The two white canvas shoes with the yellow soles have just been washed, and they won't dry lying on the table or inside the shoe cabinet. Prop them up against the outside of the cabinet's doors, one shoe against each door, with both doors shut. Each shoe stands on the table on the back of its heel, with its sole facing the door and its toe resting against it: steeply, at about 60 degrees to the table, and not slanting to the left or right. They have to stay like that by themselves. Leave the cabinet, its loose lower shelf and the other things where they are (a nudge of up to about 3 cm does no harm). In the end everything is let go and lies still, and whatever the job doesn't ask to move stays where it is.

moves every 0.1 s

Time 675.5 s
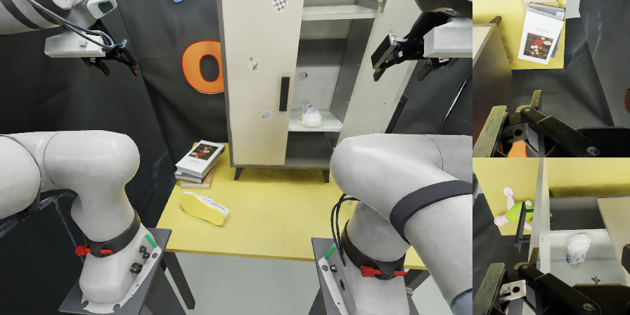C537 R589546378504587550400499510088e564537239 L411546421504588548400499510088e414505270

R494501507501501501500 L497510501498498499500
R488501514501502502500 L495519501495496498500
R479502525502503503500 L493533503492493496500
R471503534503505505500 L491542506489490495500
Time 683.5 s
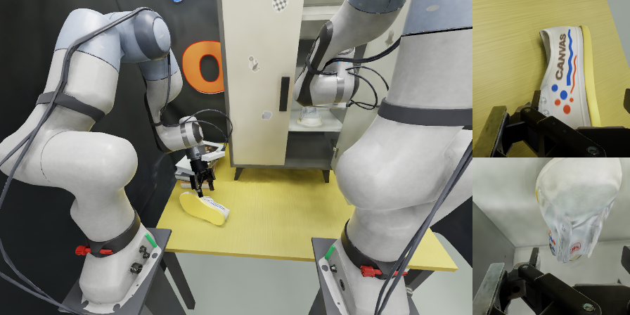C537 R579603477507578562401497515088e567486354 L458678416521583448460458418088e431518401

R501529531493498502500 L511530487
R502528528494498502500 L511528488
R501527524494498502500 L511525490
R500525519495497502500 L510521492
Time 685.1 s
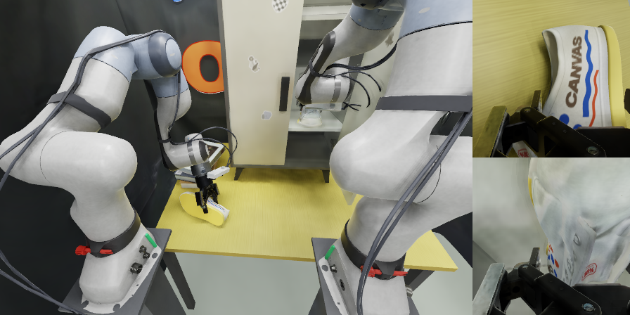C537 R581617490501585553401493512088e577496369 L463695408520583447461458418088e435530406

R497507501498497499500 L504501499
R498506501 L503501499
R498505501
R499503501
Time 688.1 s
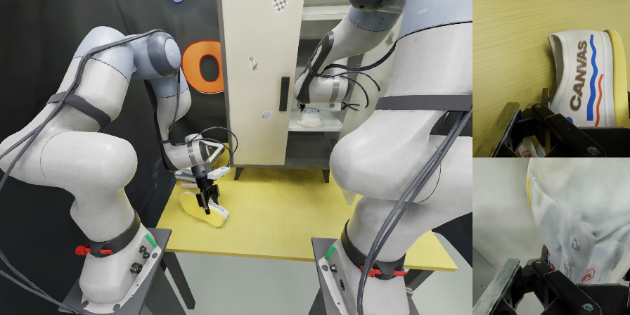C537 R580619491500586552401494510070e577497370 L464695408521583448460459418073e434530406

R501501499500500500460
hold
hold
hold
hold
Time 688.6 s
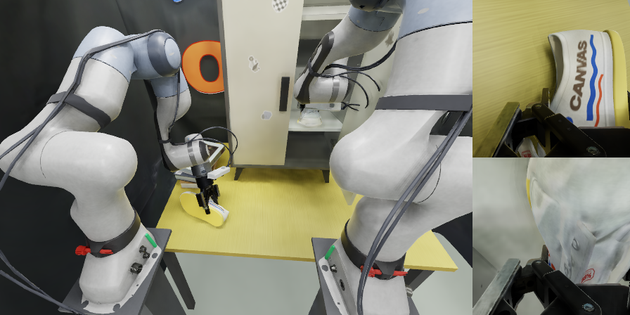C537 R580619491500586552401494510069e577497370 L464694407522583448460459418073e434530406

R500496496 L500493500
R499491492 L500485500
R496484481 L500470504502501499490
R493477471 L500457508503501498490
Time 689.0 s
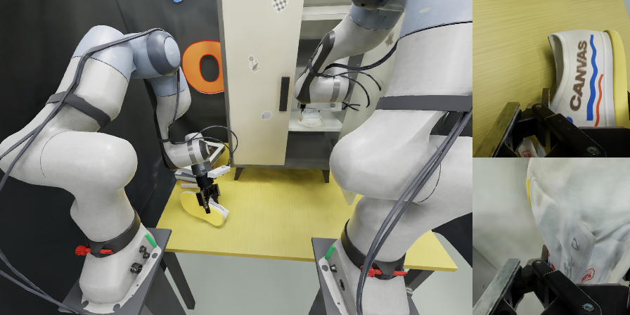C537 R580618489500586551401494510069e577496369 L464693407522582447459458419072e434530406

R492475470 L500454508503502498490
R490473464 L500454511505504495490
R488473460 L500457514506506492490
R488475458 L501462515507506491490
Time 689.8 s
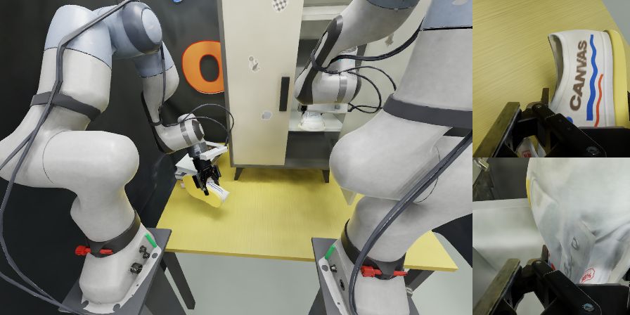C537 R574610464500587549401494509069e573484349 L465674418530583453443476421072e426515399

R492473455502496495490 L502471507510510484490
R495475465502496495490 L502475503509508487490
R499475467500491492490 L500477499510509486490
R503475469498486488490 L500478496511511484490
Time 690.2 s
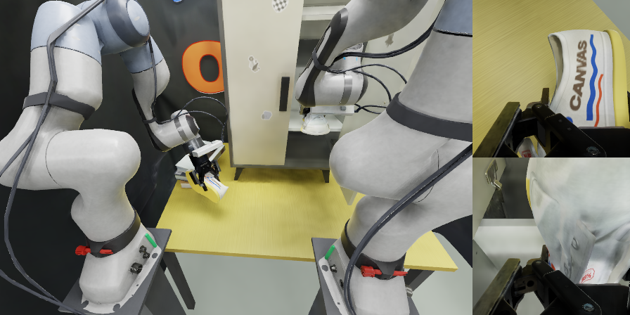C537 R573607452501588548400500503069e570480337 L466668419538581455432491427072e419511398

R503476470497482485490 L500481492513513482490
R503475470497480484490 L499484489514513481490
R503476471497479483490 L498488485514513482490
R503477473496479483490 L499492482515513482490
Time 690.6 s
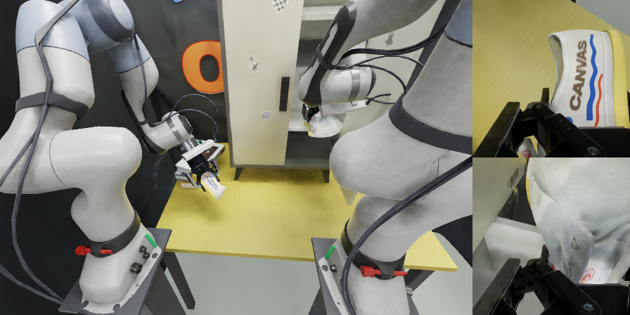C537 R574604442505590543403514482069e567478326 L466665416548577457423514438072e411510396

R501479476497478483490 L500496480515513482490
R500481478497478484490 L502500479515513482490
R497483481497477484490 L505505479515513483490
R495485483497477485490 L509510480514512483490
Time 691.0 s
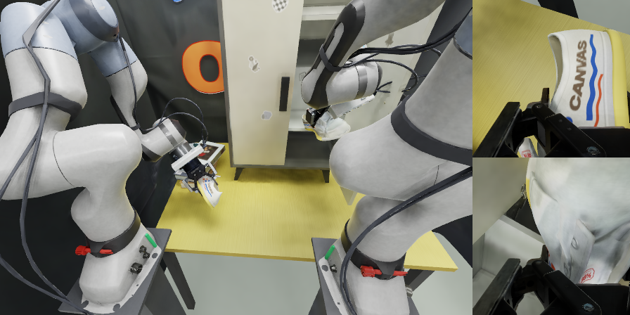C537 R575602434510592539412527460069e565477317 L465665409556572459419536454072e402511395

R491486486497476485490 L513514482514511483490
R489487488497476486490 L515516484514511483490
R488489491498475487490 L518518487514510483490
R487490493498475487490 L519519489514510483490
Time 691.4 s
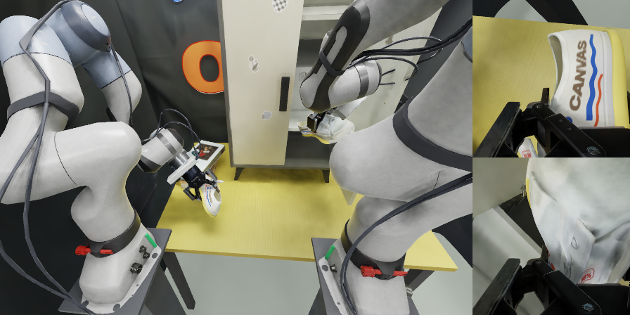C537 R572603428513592536429534438069e564477313 L468669402562567460422555470072e393519398

R486493495498475488490 L520521492512508485490
R484495497498475488490 L520522496512508487490
R482497499498475488490 L517526501509505490490
R481498501498475488490 L514529506507503493490
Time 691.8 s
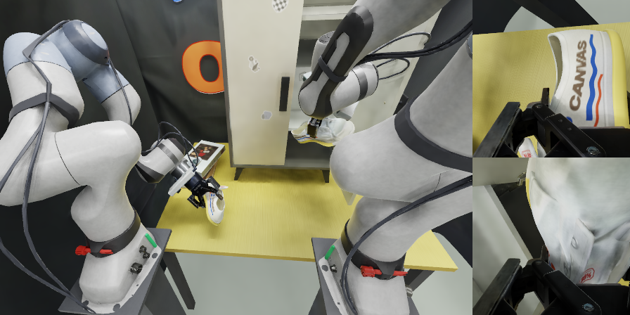C537 R569605425514593535451537421069e564478311 L472675399567562460427566481072e387529400

R485495504499482492490 L510523508505501496490
R484497506499483493490 L506523508504500498490
R484498507499483493490 L503522506503500500490
R484500508499483493490 L501522505503500500490
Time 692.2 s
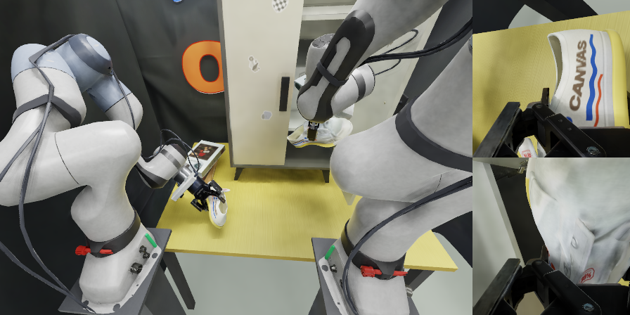C537 R566606424515593534466538414069e564478311 L473680400569561461430569482072e385536402

R486500509500488495490 L501518504503501501490
R486500510500489496490 L502515504503501501490
R487500511500490497490 L502512503503501501490
R486500513500489497490 L502511503503501501490
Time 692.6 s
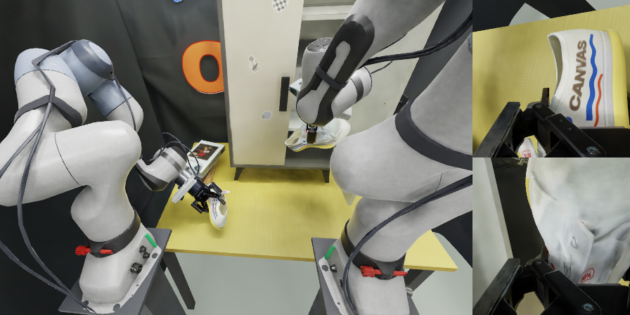C537 R564609422516593533479536409069e564477313 L473683400570560462430569482072e385539403

R485500514500489497490 L502510502503501502490
R484500515501489497490 L501511502503501502490
R484499516501490498490 L502510502503502502490
R486496517502492499490 L502509502503502502490
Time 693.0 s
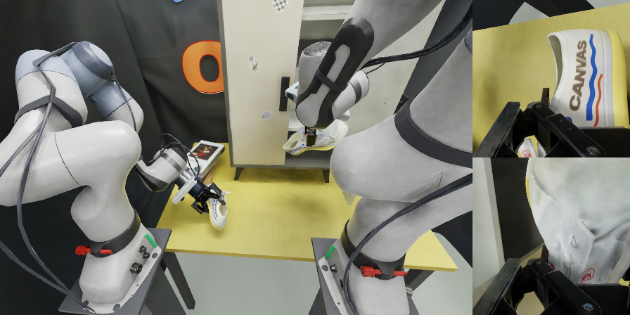C537 R562611421516593532488534407069e564477315 L473684400570560462430569482072e384540403

R489494518502495499490 L502508502503502502490
R490493519503496500490 L502508502503502502490
R490492518503497500490 L501507502502502502490
R491492518503497500490 L501507502502502502490
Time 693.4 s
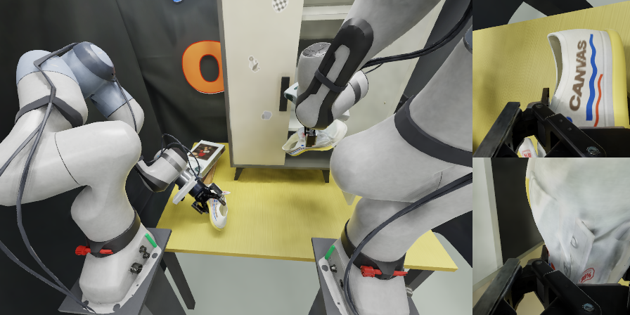C537 R561611422516593532490534407069e564477316 L473685400569561462430569483072e385541404

R491492518503497500490 L501506501
R492493515 L501504501
R494497510 L501502500
R497499505
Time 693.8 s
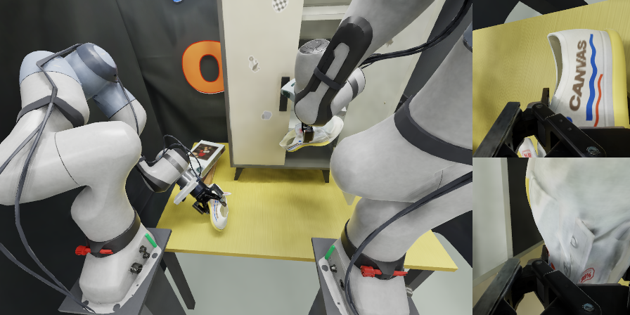C537 R560609426515592535493536407069e565477317 L474686400568562462429568485072e386541404

hold
hold
hold
hold
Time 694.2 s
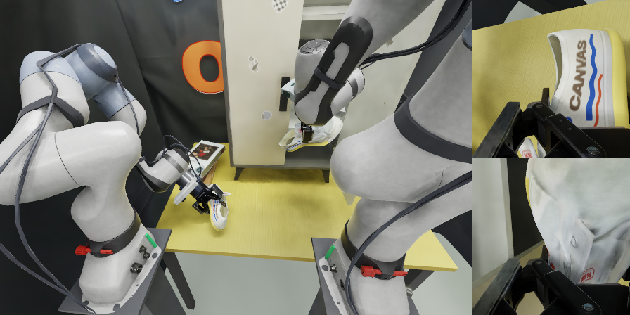C537 R559610426515593535492536407069e565477318 L474687400568563462429568485072e386541404

hold
hold
hold
hold
hold
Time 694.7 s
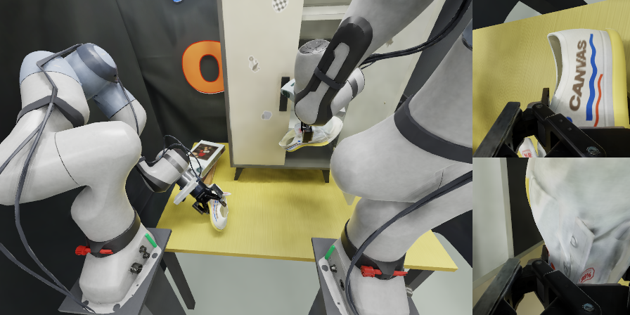C537 R559610426515593535492536407069e565477318 L474687400568563462429568485072e386541404

hold
hold
hold
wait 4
R497502493500497499490 L500499500500500499517
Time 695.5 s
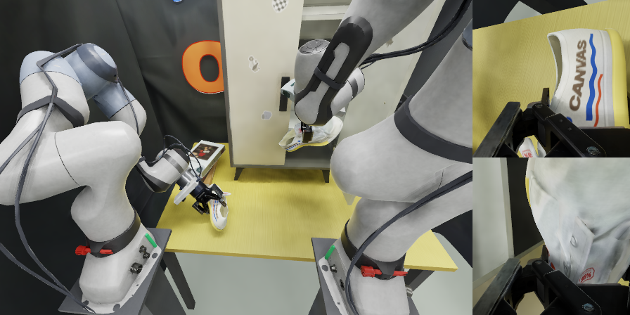C537 R559610426515593535492536407069e565477318 L474687400568563462428568484072e386541404

R495506488500494497490 L500499500500500499517
R488513479499488495490 L496496502500499499517
R482518472498483493490 L493492504500499499511
R478521471497479491490 L484484509
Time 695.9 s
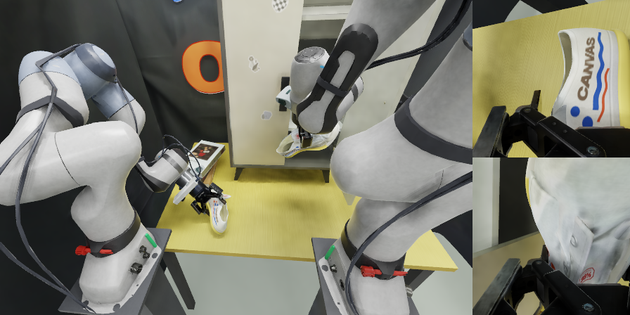C537 R556613422515592536504535407069e564477317 L473686401568562462429568484089e385541404

R478521474497477490490 L476476513
R478519482497476490490 L470470516
R478519488497476491490 L466467516
R477520495497476492490 L470472510
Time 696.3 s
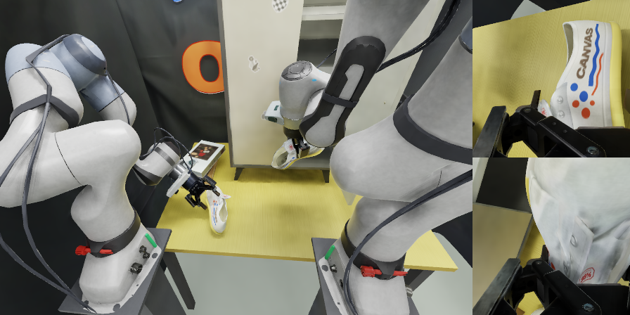C537 R548618414517591538535531411069e562478318 L466679407570561463431570483089e382534400

R474522500496476493490 L475478504
R471524507494476494490 L484487498500502503500
R468525514494476494490 L492493494
R466527521493475494490 L496497494
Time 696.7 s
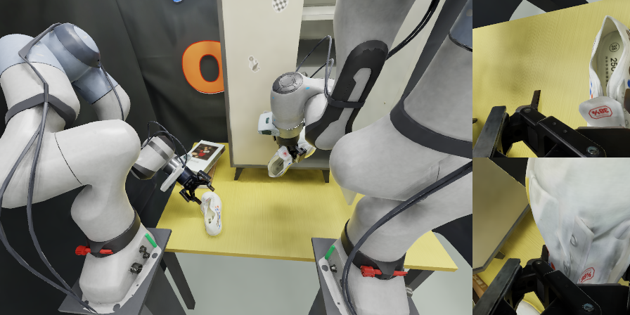C537 R541623413516590540559524423069e561478325 L462675409570562463430570484089e382528398

R466529524493475494490 L497499494
R465533526493475495490 L497500496
R465536527493474494490 L497500496
R465540527492474494490 L497500497
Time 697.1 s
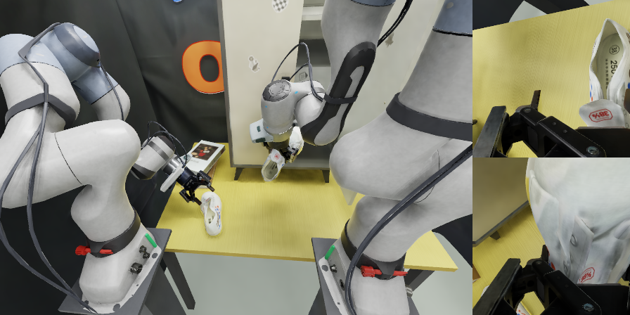C537 R534629418513590541578516440069e564481340 L462675408569562463430569484089e382528398

R464543526492473493490 L497500498
R464548524492473494490 L497500499
R465552521493474494490
R472543516494481496490
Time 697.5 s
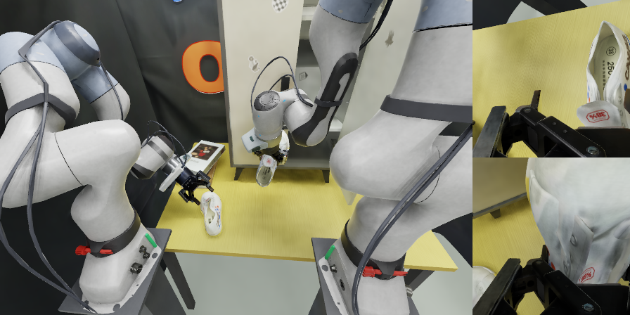C537 R527638424511591540591507459069e566486355 L461674408569562462429569484089e382527397

R475546512494482496490
R477548510494481495490
R481540508496485496490
R482543506496485496490
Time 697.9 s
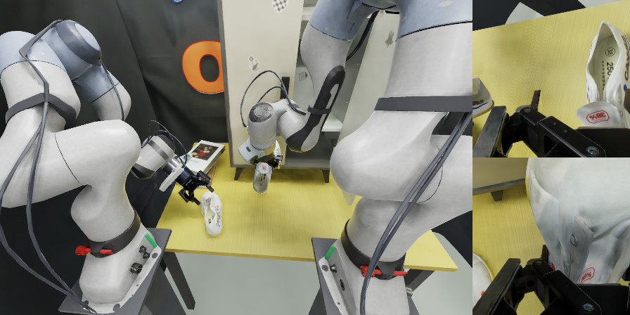C537 R522650426509592538597501476069e566495369 L461675407568563462428568485089e383527398

R482546504496485496490
R484545506496486496490
R486544509495488497490
R489538516496492498490
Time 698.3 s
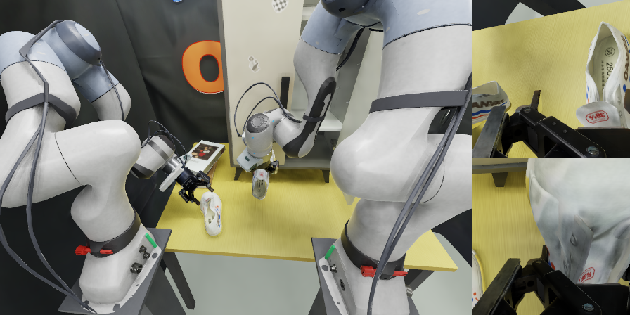C537 R519659428508593537599497487069e565503377 L461675407568563462428568485089e383527398

R492533521497494499490
R494526519498496500490
R494525514498497500490
R494524509497498500490
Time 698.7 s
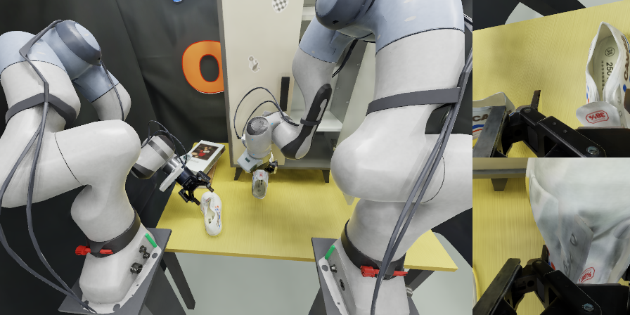C537 R519665433508593537599496489069e565508382 L461675407568563462428568485089e383527398

R493524506497498500490
R493523504497498500490
R494522503498498500490
R494522502498498500490
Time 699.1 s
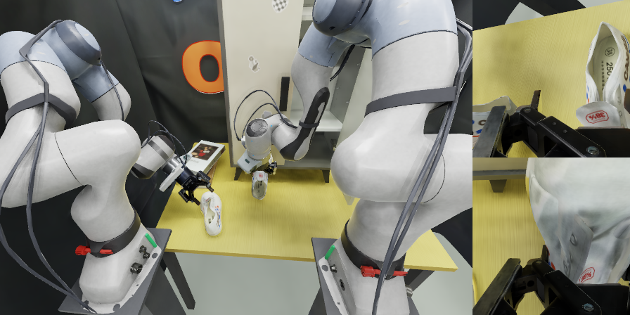C537 R519668435507593537599496490069e565511384 L461675407568563462428568485089e383527398

R495522500
R494522500
R494519499
R494516498
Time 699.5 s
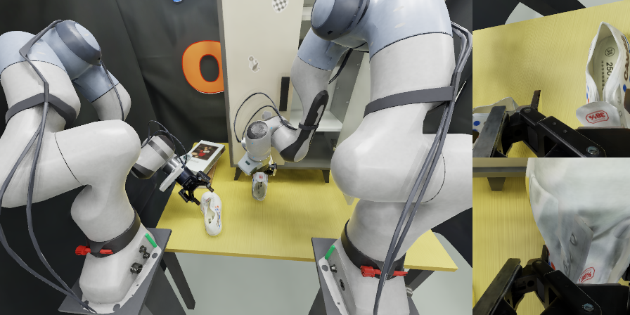C537 R519670436507593537599496491069e565514385 L461675407568563462428568485089e383527398

R494514498
R495512498
R495512498
R495512497
R495511497
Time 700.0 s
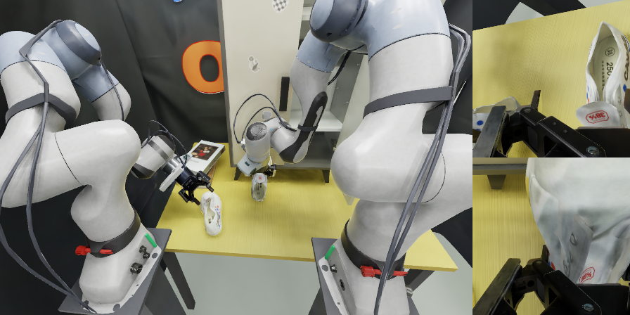C537 R518672435507593536599496491069e565515386 L461675407568563462428568485089e383527398

R496508498
R498504500
R499501501
R500498501
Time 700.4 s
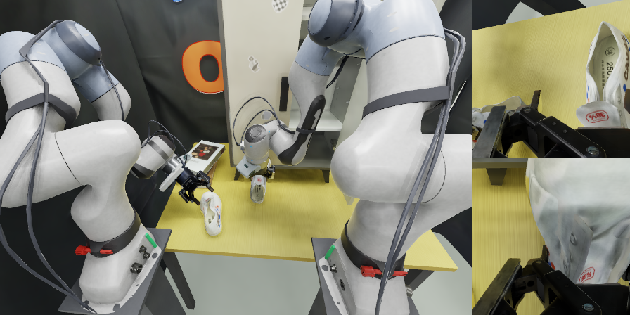C537 R517674435507593535599496491069e565517388 L461675408568563462428568484089e383527398

R501497500
R501497499
R501497499
R501497499
R501497499
R501497499
R501497499
R501497499
R501497499
R502498499
R502498499
R502499498
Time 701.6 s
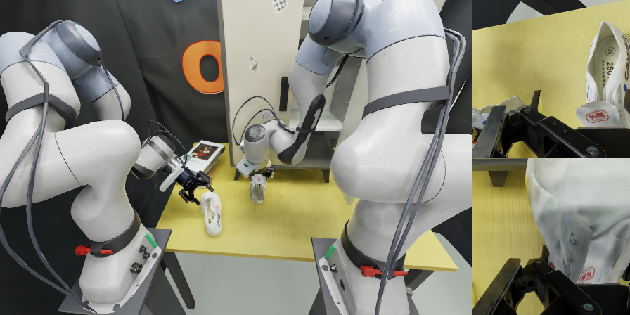C537 R517674436507593536600496491069e565517387 L461675408568563462429568484089e383527398

R502499498
R502500497
R501500498
hold
hold
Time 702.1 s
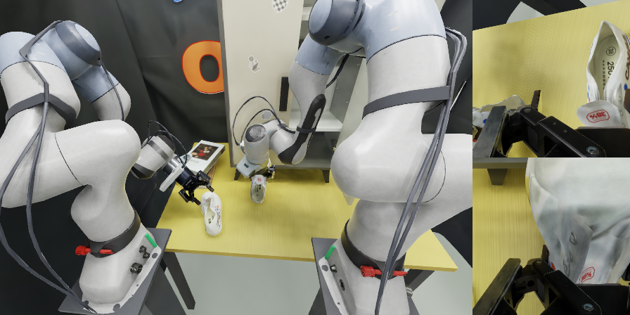C537 R517674435507593535600496491069e565517387 L461675408568562462429568484089e383527398

hold
hold
R500500500500500500520
R500500500500500500520
R500500500500500500520
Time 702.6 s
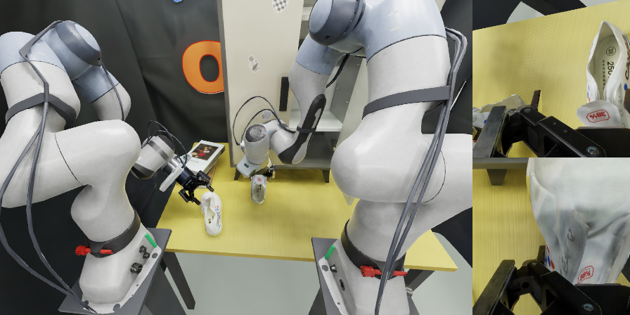C537 R518673435507593535600496491082e565516387 L461675408568562462429568484089e383527398

R500500500500500500513
hold
R500502498
R500503498
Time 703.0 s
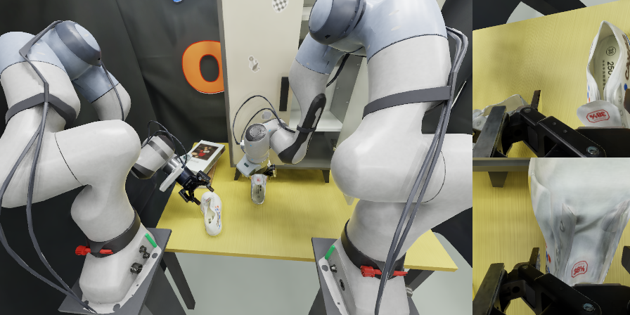C537 R518673435507593536600496491088e565516387 L461675408568562462429568484089e383527398

R500503498
R500503499
R500502500
R500502500
R499497498
R499492497
R498480492
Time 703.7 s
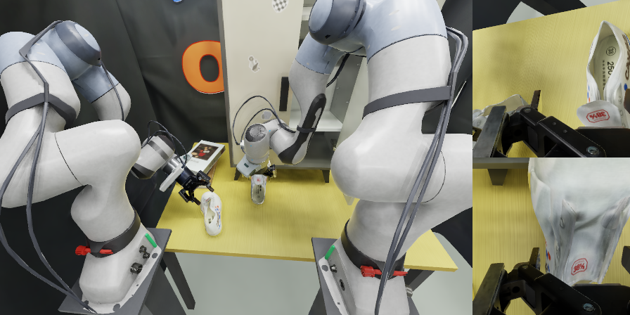C537 R517673435507593536600496491088e565516387 L461675408568562462429568484089e383527398

R497467488
R497457484
R498450482
R500455484
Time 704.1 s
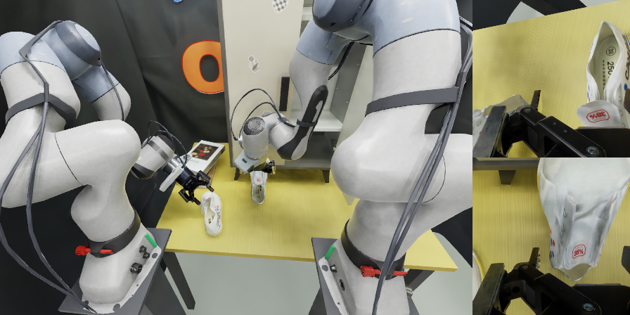C537 R516664431507593535600496491088e564508381 L461675408568562462429568484089e383527398

R502464487
R505468495501502497460
R506470502502503495460
R508463508504505492460 L500498499500500502500
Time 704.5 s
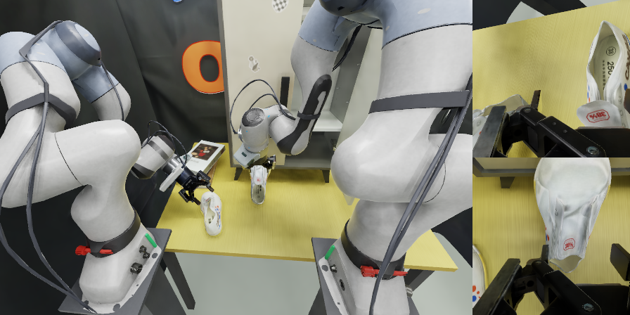C537 R517655430510593536599493490061e563500374 L461675408568562462429568485089e383527398

R510456511507507490460 L499497498501500503500
R510449511508508489460 L499495498501500505500
R511445507508508490460 L497491496502499510500
R512443503508509491472 L495487495502499514500
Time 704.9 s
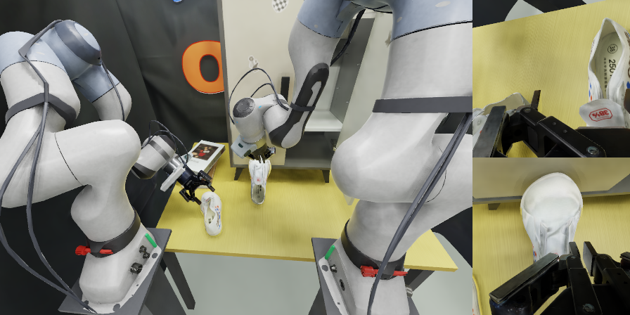C537 R521643434522589541597485481009e561493365 L462675408567564464428567485089e384526398

R514443501508510491488 L493483492502500517500
R511455499507508494500 L492483492501501516500
R511456495506508496500 L491483492501501517460
R512456492505509497500 L491483493502501519460
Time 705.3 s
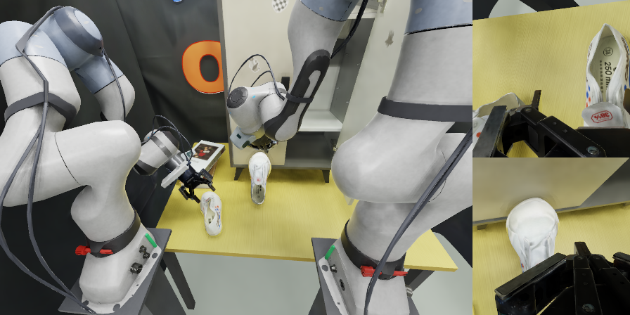C537 R526630433532584544594480471001e560486354 L461672407560572465421559486079e389519396

R514452490505511497500 L491483493503500520460
R509459492505508498500 L493485493502500517460
R509457490505508499500 L493485493503500517474
R511456486505510500500 L492486493503500518481
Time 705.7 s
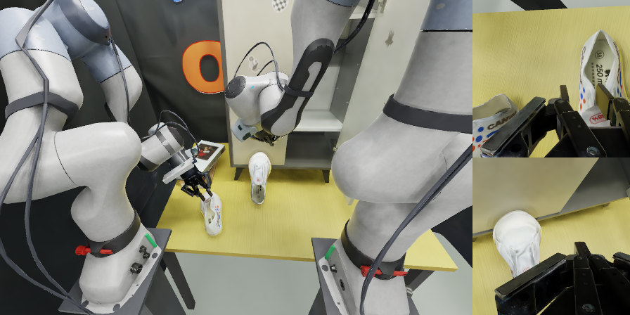C537 R530621431537582543590479462001e559482344 L461669406551579466414550487036e397512395

R513452483505511501500 L492486493503499520492
R508459487505508501500 L492488494503500517500
R509457485506508502500 L491488495503500517500
R511457482505509503500 L490488496504500518500
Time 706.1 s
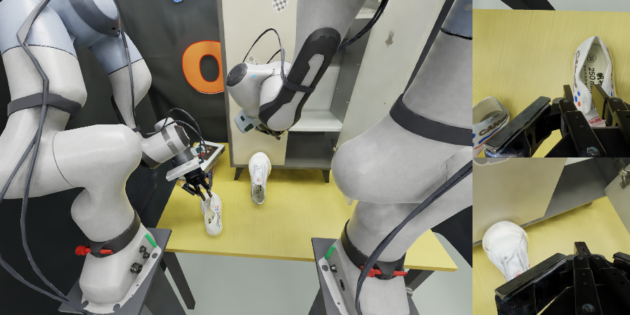C537 R536610427542581541585481451001e559479329 L461667403539586468408537487029e408506392

R513454479505511504500 L490489496504499520500
R509460484505508504500 L491489497504499517500
R509458483506508505500 L493489497505500517500
R510458480505508506500 L493489497505500517500
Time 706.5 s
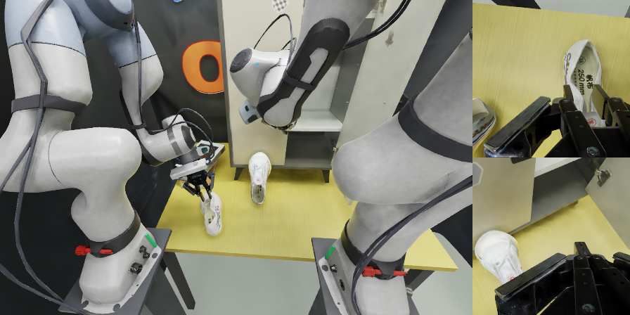C537 R541602422545580539580484442001e560478315 L461666402529591469404526487029e418502390

R513456477505510507500 L492490497505500518500
R508462482504507506500 L493490498505500515500
R508461480505507507500 L496490498506501515500
R509461478505508509500 L496491498506500516500
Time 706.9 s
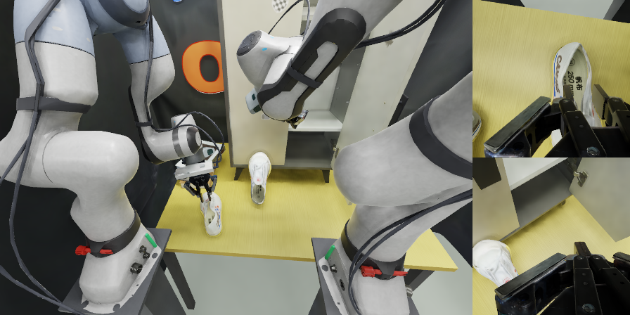C537 R547592415546581536573489433001e563480299 L460666399514595471401511487029e430499385

R511459475505509510500 L496491497506500518500
R507465480504506509500 L497491499506500514500
R507464479504506510500 L500491498506500514500
R508464477504506511500 L500491498506500514500
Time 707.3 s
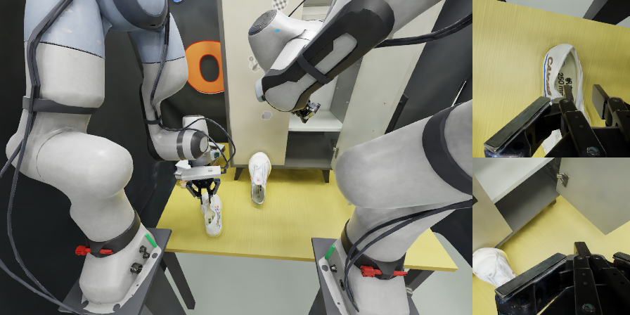C537 R552584409545583534567494426001e568483287 L460667397502596474401499488029e441498381

R510461474504508512500 L499492497506500515500
R506466479504505510500 L500491498505500512500
R506465478505505511500 L502491498504500509500
R508466476505505513500 L501491499503500508500
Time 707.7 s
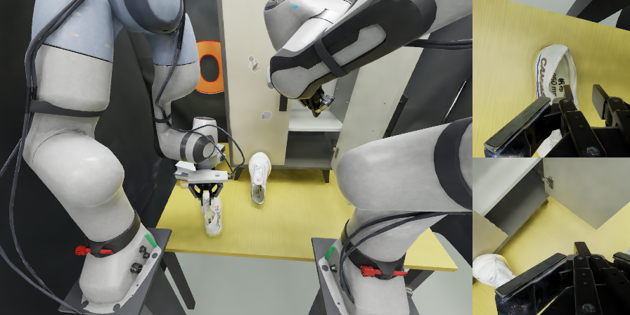C537 R559575402542585532559501419001e574491273 L461667396490597477402487488029e451498375

R511463474505507514500 L499492500503500507500
R506468479504504512500 L499492502502500506500
R506467479505504513500 L500492503502500504500
R507467477505504514500 L501493504502500503500
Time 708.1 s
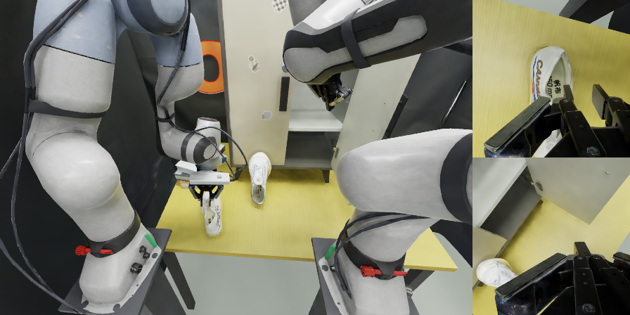C537 R565567395538587531551508414001e579500262 L460667395486597478402483488029e453498373

R511465475505505515500 L501493505502499502500
R506470480505503514500 L501493505
R508468480506503514500 L502493504
R511466479506504515500 L503493503
